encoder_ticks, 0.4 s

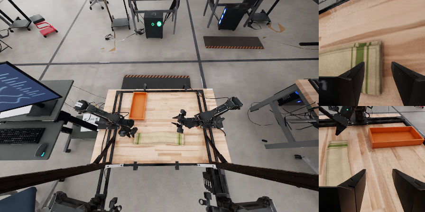R joints 24 69 50 -20 34 18, -45 -111 219, 25 81 -53, 97 -24 9, 35. L joints -16 62 20 -17 28 76, -142 258 56, -57 -31 -76, 4 91 -40, 35. Camera -288 -9 1029, 42 1 -91, -1 -100 -2
2321,2830,2613,1823,2430,2252,35,1862,2754,2281,1855,2366,2910,35

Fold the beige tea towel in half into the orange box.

2295,2738,2535,1874,2402,2246,36,1865,2769,2286,1864,2370,2917,36
